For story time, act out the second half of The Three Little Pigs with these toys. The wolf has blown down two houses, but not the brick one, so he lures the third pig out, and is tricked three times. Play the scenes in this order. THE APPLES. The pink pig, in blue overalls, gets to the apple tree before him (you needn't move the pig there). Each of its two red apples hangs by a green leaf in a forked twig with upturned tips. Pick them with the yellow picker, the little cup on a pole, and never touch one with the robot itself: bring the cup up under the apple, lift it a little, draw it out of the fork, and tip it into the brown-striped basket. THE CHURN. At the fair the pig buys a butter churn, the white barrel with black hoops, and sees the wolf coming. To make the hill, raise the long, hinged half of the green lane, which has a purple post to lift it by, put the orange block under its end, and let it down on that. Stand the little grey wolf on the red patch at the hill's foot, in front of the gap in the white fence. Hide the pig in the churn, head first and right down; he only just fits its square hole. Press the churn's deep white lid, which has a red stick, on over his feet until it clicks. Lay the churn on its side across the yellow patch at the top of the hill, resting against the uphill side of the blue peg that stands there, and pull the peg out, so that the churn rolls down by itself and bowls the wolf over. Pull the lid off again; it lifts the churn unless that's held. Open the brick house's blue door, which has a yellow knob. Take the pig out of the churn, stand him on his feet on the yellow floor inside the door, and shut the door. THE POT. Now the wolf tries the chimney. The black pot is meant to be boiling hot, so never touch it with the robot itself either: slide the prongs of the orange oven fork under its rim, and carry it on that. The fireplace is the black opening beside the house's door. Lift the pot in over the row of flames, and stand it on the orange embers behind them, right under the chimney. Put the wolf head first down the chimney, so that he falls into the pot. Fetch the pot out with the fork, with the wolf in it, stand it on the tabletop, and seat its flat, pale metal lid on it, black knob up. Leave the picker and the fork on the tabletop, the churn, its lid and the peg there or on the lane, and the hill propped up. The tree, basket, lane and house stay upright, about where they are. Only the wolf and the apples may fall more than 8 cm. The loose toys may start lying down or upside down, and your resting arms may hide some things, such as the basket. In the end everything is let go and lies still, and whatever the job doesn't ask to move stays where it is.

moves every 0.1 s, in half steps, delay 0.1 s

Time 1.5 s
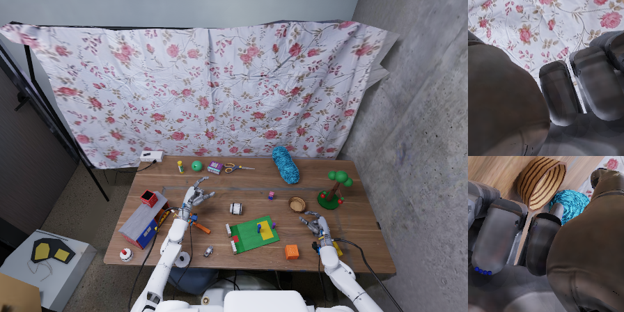C549 R594787395433547557426464442041e628732254 L472756422594501534466516593095e424749284

R545518443489510479500
R543516445490508480500
R545518443489508481500
R546520442489508481500
R545518443489508481500
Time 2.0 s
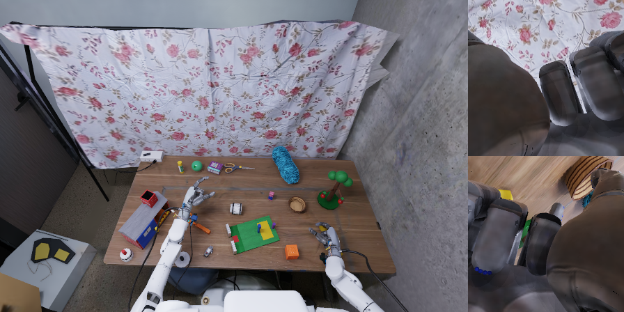C549 R606791381447563557416473452041e632724247 L472756422594501534466516593095e424749284

R545520443489510481500
R546518445490510480500
R543518445489508481500
R543518445489508481500
R546516445490508480500
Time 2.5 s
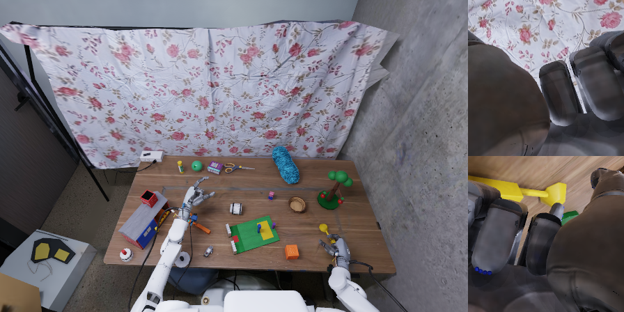C549 R619796366466577554409486462041e633718240 L472756422594501534466516593095e424749284

R541518448491508483500
R526512467493506489500e487506474
R521508473495504491500e484512475
R523506475496506492500
R521508476495506493500
